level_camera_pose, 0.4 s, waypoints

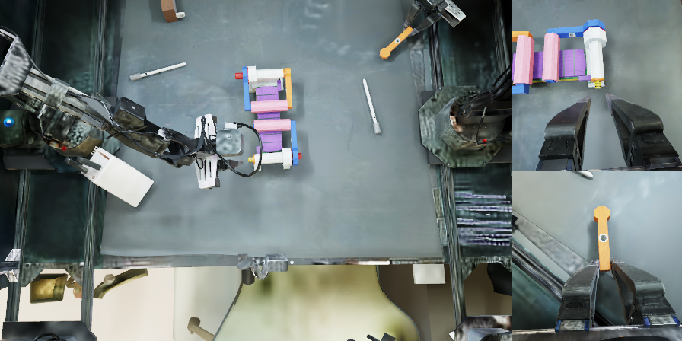R 378 994 544, -45 81 -39, -66 -1 75, 13. L -50 939 207, 64 77 4, 6 1 -100, 19. Camera 1039, -1 98 18, 100 1 0
R594749386455581461434499575013 L488735302564577504506501400019

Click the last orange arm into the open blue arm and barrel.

R578737378456580458451518585000 L492715321551576541524534409033
